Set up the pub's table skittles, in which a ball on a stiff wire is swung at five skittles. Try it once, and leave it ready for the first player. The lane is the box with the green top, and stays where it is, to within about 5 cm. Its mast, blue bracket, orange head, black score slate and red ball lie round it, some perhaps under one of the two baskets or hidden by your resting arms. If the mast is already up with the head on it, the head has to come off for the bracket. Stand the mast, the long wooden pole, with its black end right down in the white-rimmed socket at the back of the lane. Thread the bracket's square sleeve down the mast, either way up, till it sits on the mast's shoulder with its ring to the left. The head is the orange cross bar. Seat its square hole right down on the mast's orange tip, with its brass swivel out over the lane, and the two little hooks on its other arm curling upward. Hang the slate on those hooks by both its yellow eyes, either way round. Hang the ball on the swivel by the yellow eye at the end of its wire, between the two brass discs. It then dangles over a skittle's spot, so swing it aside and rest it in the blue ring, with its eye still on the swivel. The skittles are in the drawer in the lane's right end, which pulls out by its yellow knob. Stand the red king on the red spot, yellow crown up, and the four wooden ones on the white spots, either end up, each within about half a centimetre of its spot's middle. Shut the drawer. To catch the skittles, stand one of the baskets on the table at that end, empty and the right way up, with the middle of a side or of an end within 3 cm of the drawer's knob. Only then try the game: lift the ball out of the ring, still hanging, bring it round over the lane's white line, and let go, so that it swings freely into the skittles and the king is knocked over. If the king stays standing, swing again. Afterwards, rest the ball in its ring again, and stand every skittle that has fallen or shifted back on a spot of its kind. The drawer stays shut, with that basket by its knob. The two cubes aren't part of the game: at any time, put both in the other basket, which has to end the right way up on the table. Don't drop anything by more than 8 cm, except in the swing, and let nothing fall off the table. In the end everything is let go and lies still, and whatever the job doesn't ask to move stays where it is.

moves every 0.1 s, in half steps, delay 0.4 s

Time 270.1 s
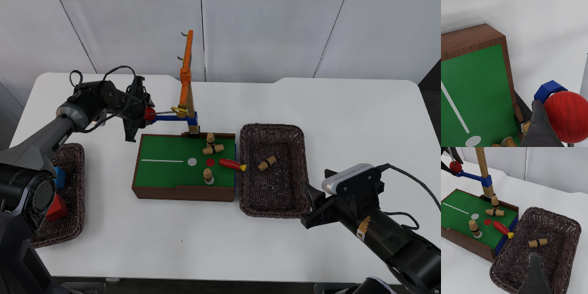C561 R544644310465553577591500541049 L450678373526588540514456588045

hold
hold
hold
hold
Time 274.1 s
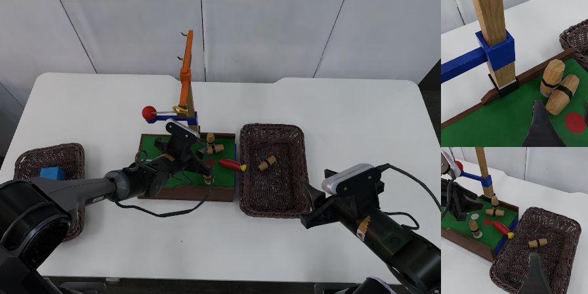C561 R544644310465553577591500541049 L484685352543560567584500446038

L504494501
L504496501
hold
hold
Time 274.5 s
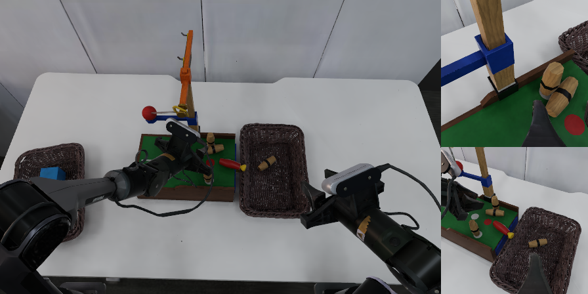C561 R544644310465553577591500541049 L484685352544560567584500446038

hold
hold
L511510510502504501500
L519520524502508501500
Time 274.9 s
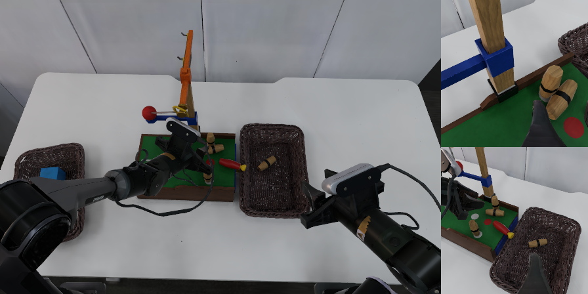C561 R544644310465553577591500541049 L484684353544559568584499446038

L525528532500512500500
L523530533500512500500
L517528531500510500500
L508518520500506500500
L505514516
L505512516
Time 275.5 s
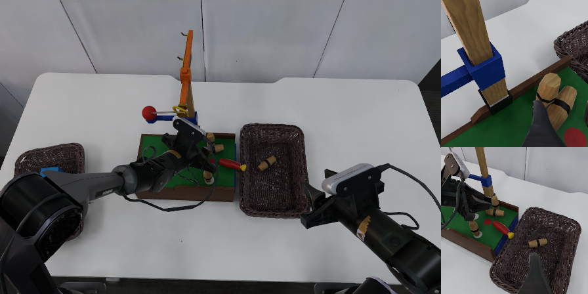C561 R544644310465553577591500541049 L489688356548559565580500440038

L505512516
L503512516499500502500
L504512514
L502512513
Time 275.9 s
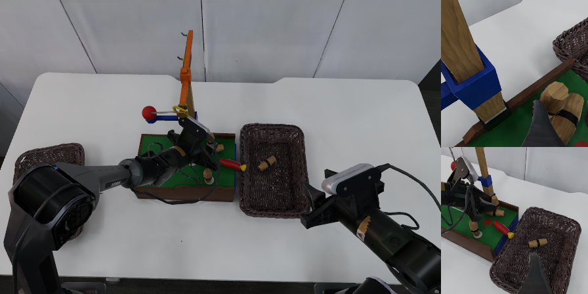C561 R544644310465553577591500541049 L491691359550559563578500438038

L502514513
L499512510
L496510507
L493508502
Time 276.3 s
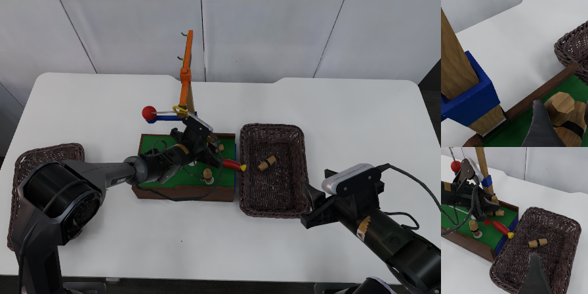C561 R544644310465553577591500541049 L493692361551558563578500438038

L493508502
L493506502
L493506502497498501462
L493506502497498501462
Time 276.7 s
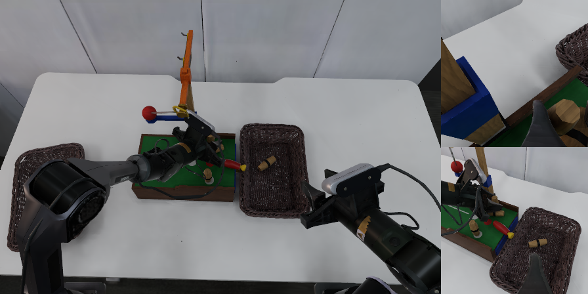C561 R544644310465553577591500541049 L494693362551558564578500437038

L493504502499500502477
L496504501499500502477
L496504499500500500477
L498504499
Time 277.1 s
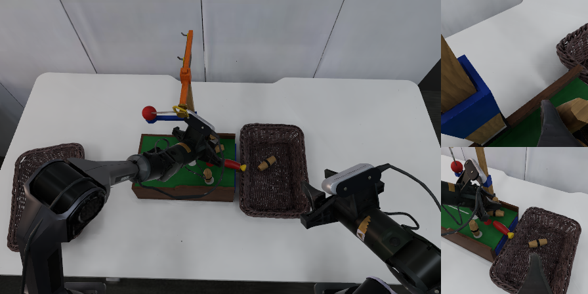C561 R544644310465553577591500541049 L494693363550558564578500438024

L498504499
L498504499
hold
hold
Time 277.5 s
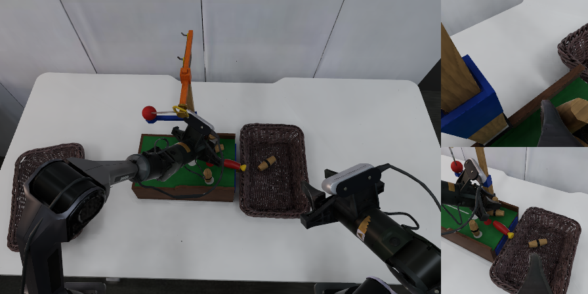C561 R544644310465553577591500541049 L493693363550558564578500438024

hold
hold
L499502497
hold
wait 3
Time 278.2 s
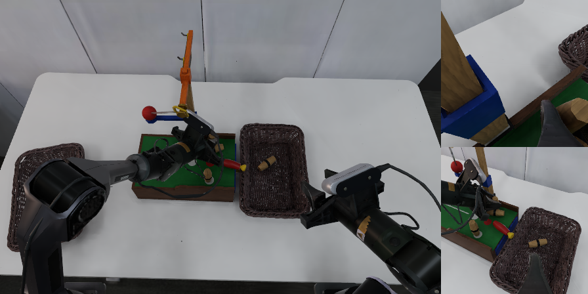C561 R544644310465553577591500541049 L493693363551558564578500438024

hold
L501476496
L501448496
L533420490507508498490
L567392489518516491490
L603372484531526483490
L622362478539530477490
L606344475541526474490
L587324475541520472490
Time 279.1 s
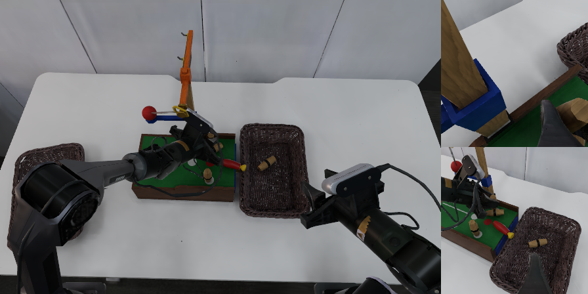C561 R544644310465553577591500541049 L495688362551559563577501436024

L563310475538514469490
L550302471537510466490
L530304468535508465490
L513304467532504467490
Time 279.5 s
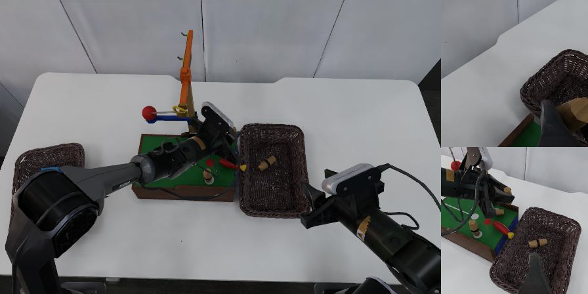C561 R544644310465553577591500541049 L511671358565543563567506426024

L460334488524492472490
L415360509514482477490
L377400520506472483490
L356432527498466489490
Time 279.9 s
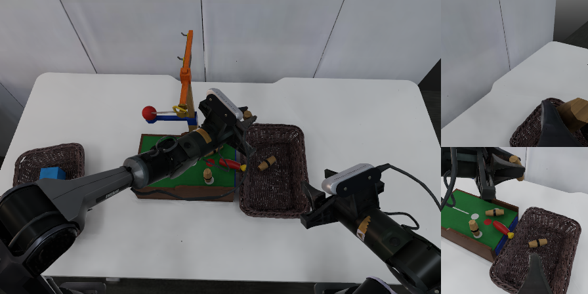C561 R544644310465553577591500541049 L516645354572523565565508424024

L347452520494464492490
L346458511492464491490
L348470501492466493490
L348480493492466493490
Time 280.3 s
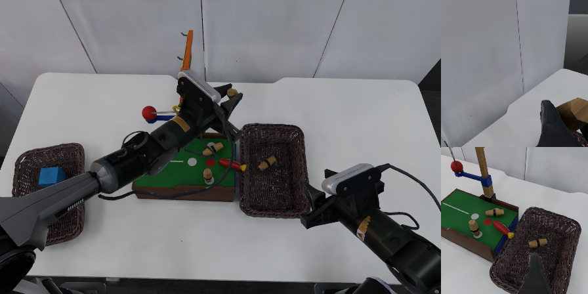C561 R544644310465553577591500541049 L499629356565514575575505434024

L372528490486470504490
L397570492480476510490
L431608491475486519490
L456626487471492522490
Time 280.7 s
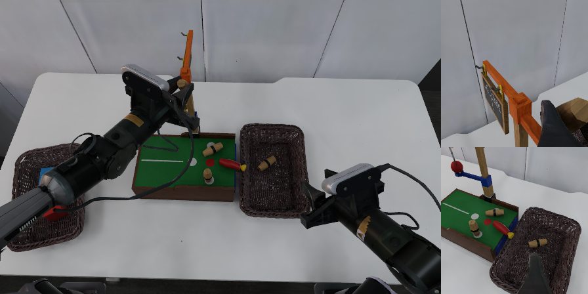C561 R544644310465553577591500541049 L473627357549519585587500450024

L495628484473502518490
L524632481473510516490
L547630474476516509490
L563620469479520506490
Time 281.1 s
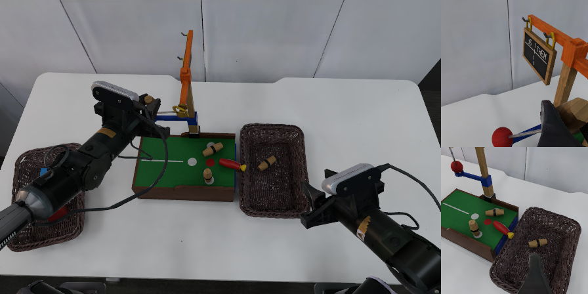C561 R544644310465553577591500541049 L459644355537536586592501460024

L571602471482520502490
L574590476484520499490
L573566495489516496490
L575550511491514495490
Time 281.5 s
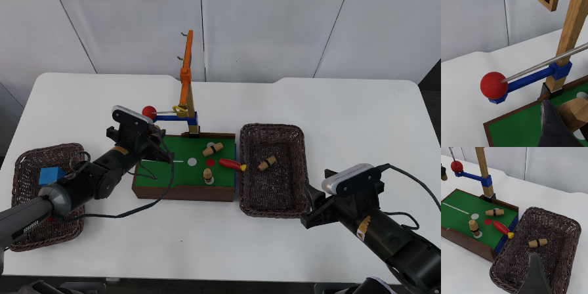C561 R544644310465553577591500541049 L462670350537555575589502455024

L568526523497510495490
L559512526500506494490
L542496519504504495490
L529486514506504496490
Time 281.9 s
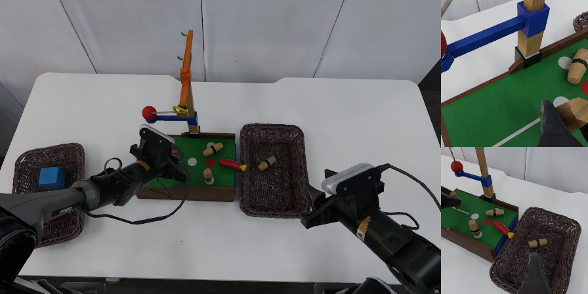C561 R544644310465553577591500541049 L472687346542564564585497447024

L520480511506502494490
L518480510506502494490
L518478510506502494490
L516478510506502496490
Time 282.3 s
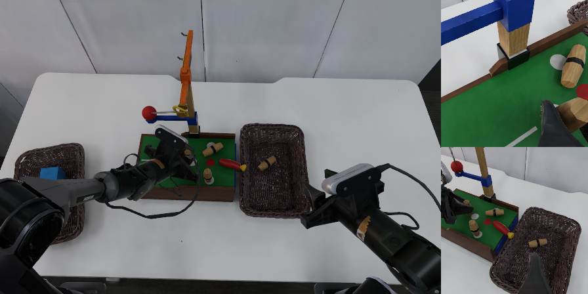C561 R544644310465553577591500541049 L477691348544566561584496445024

L514482509506502496490
L509488505
L506492502
L502496501
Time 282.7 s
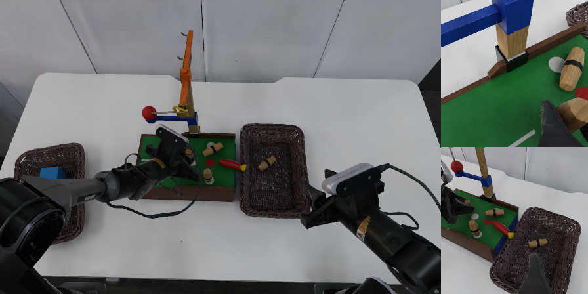C561 R544644310465553577591500541049 L478690349544565562584495445023

hold
hold
hold
L500506500
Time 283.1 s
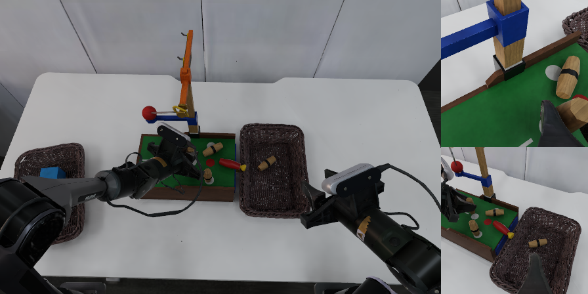C561 R544644310465553577591500541049 L479689350546563563583495445023

L500512500
L500518500
L499524497
L497528497
L497524495
L496520494
L494518494
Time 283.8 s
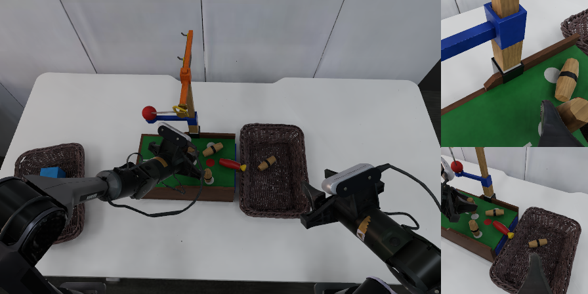C561 R544644310465553577591500541049 L480690350547562563583494444023

L494520494
L494520494
L494518494
L492516493
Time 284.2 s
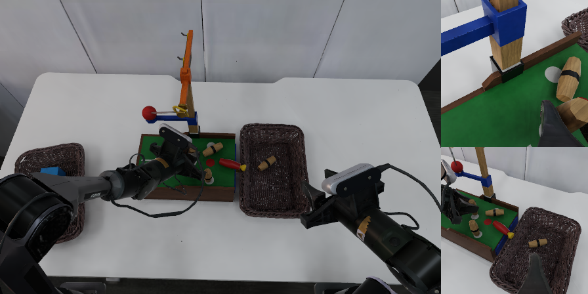C561 R544644310465553577591500541049 L480691351547561564583494444023

L492516493
L494516494
L492516493497498503515
L494512494497498503515
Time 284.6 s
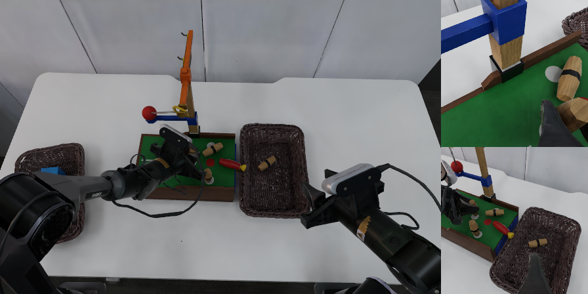C561 R544644310465553577591500541049 L480691351547561564583494444023

L497506497499500502512
L499504497
hold
hold
hold
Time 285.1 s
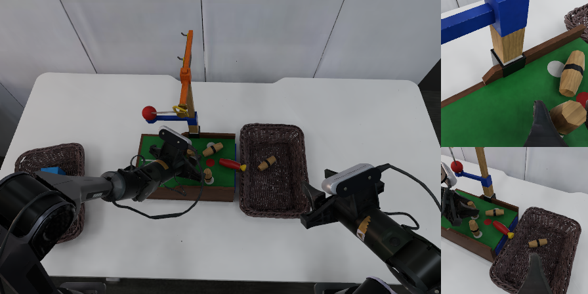C561 R544644310465553577591500541049 L479693350546562563583495445037

hold
hold
hold
R494496513491508508500 L494482492
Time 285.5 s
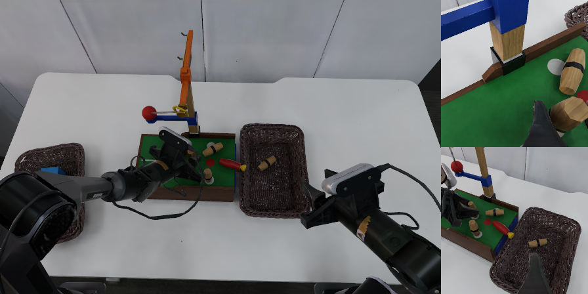C561 R544644310465553577591500541049 L479693350546563563583495445037

R486490523481514513500 L487464483
R471484541468524521500 L477440475
R459482554459530528500 L472426471500496500500
R446494564449538533496 L453414476502492501500
R439504572444542534500 L439408479504488501500
R434518577442544533495 L425404479504484501500
R433528579442546533500 L415404477506480502500
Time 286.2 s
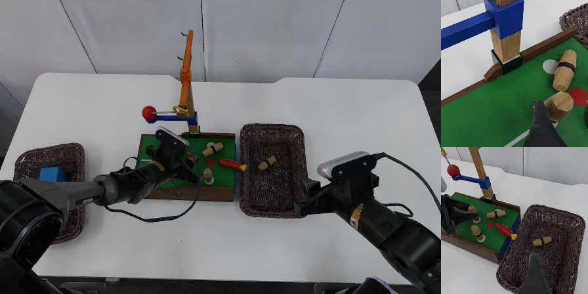C561 R540641315468561573594513531049 L477686346546562563582496444037

R431544580440548533500 L409408469506480502500
R429550579441548531500 L408412460505480504500
R427564579442548529495 L407420449504480501500
R427574577442548529495 L409424439502480501500
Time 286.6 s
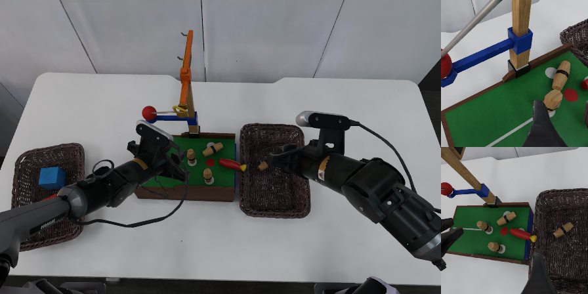C561 R529644328472577558594534501044 L467670343542560568586498449037

R431586574442550527500 L414436431503482499500
R434592570440550526500 L418444426503484499500
R440594560444546523500 L429458423501488498500
R447594552447544520500 L439468424501490498500
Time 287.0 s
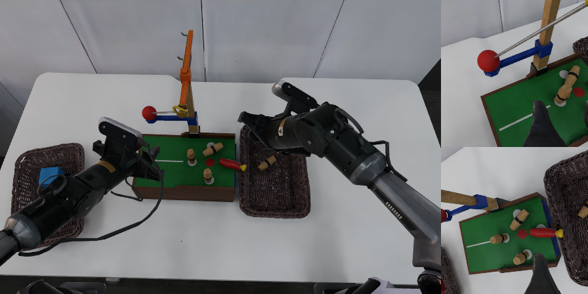C561 R517654342472588539583542464040 L453655335534557575591501458037

R457586540454536516500 L452480431499492497500
R464576532461532514500 L460488438499494497500
R474560521469526511500 L471494450
R480546516474520508500 L476496458
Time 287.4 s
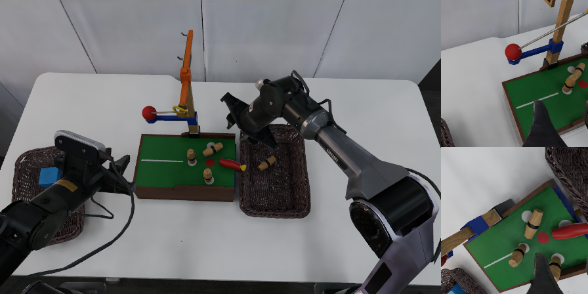C561 R506670353469593518565535432039 L442646323529554579593502464037

R490526509484514505500 L486496474
R497510503490508505500 L492498485
R500500500495504503500 L496500492
L497498495
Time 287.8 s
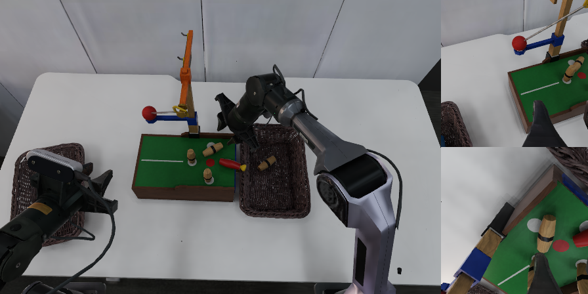C561 R501682358466594507552525418039 L436644315528553580594501466037

L497498495
L497498495
L497498497
hold
